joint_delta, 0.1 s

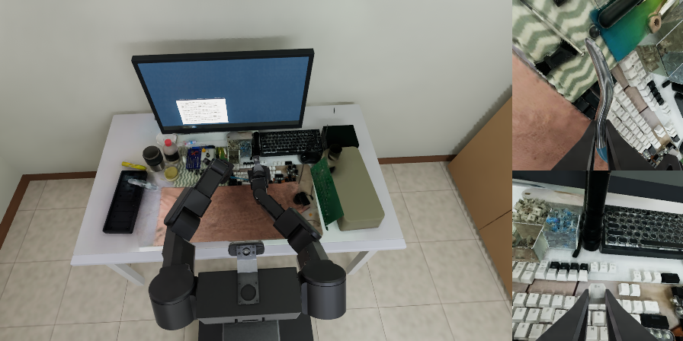R joints -41 2 46 -61 -20 -36 35, 649 -60 83, 87 -4 -49, 2 -99 12, 16. L joints 58 -7 -45 57 105 76 -22, 615 96 80, 36 -15 -92, 73 -57 38, 10. Camera -165 -21 1294, 55 -2 -84, -5 -100 -1

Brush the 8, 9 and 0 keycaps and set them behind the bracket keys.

R440472506618492524571495 L533461423577510552443490
